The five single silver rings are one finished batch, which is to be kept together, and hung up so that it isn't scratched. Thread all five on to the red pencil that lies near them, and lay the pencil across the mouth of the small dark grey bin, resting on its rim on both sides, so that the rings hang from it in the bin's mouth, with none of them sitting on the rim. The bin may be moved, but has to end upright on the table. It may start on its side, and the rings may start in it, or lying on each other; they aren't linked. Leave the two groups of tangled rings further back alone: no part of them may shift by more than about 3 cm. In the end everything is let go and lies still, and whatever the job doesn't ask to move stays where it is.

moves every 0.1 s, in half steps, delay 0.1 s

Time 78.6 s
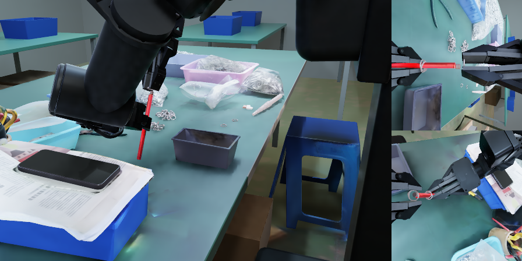C519 R475550468484587453430524568019e528487556 L471570459530550582594500466010e498490366

R501514493
R500514491
R500512491
R501512493
R501512493
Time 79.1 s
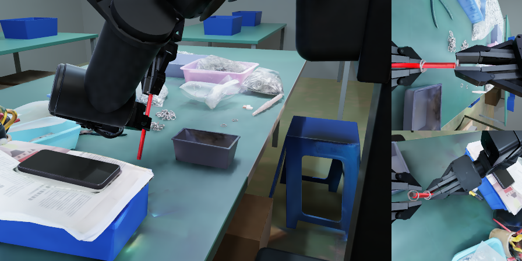C519 R474553467483587453430523568019e527488555 L471570459530550582594500466010e498490366

R501514493
R501510493
R503506496
hold
hold
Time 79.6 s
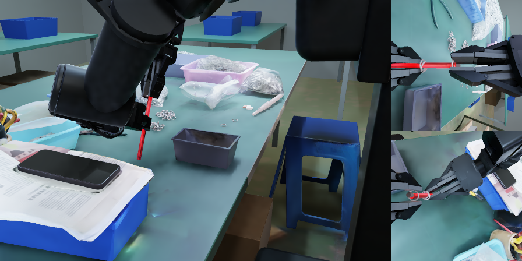C519 R474554466484587453430524568019e527489554 L471570459530550582594500466010e498490366

hold
R499510494
R497518490
R498522488
R497524486
R499518489500500500520
R501512493500500500520
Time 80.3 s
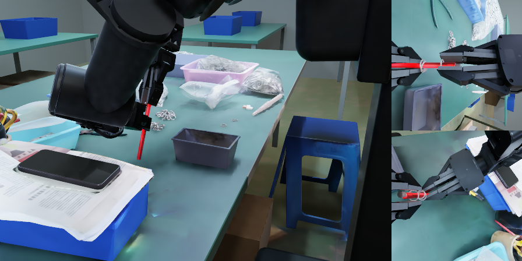C519 R473559464483587453430523568020e527490552 L471570459530550582594500466010e498490366

R524518519500500500520
R549526539500500500509
R574542573509502495506
R585548588517502493500
R588550598524502489500
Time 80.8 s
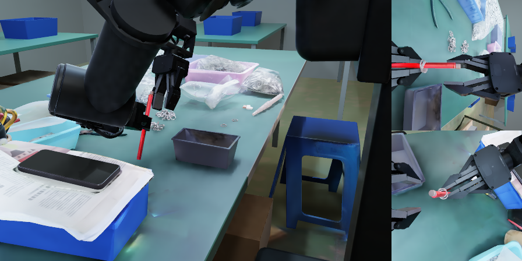C519 R483565474484589457431521569042e534493560 L471570459530550582594500466010e498490366

R586550599526504488500e554518541
R582548599526504488500e556520535
R583548598526504488500
R582546599526504488500
R585548602526504488500
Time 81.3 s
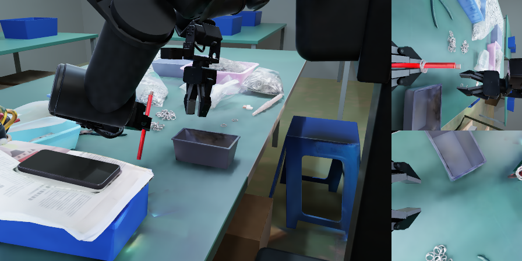C519 R503577499491597479435511575043e547495570 L471570459530550582594500466010e498490366

R582546596526504488500
R580542591526504488500
R559532566519504492500
R541522546512502493500
R520510521
